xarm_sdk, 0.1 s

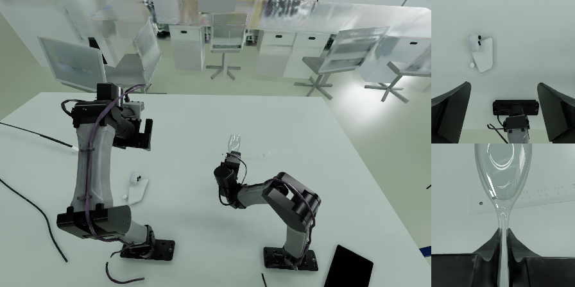R 371 -37 92, 97 -14 -19, -14 -99 -2, 5. L 279 321 315, 47 0 -88, -2 -100 -1, 87. Camera -107 28 848, 62 1 -78, 6 -100 3
right.set_servo_cartesian([371.0, -37.2, 92.1, -173.4, -78.8, -14.8])
right.set_gripper_position(53)
left.set_servo_cartesian([278.6, 321.2, 315.3, -179.3, -27.8, -1.4])
left.set_gripper_position(850)

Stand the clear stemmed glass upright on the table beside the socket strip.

right.set_servo_cartesian([355.2, -39.6, 70.7, -182.1, -65.0, -5.4])
right.set_gripper_position(0)
left.set_servo_cartesian([278.6, 321.2, 315.4, -179.3, -27.8, -1.5])
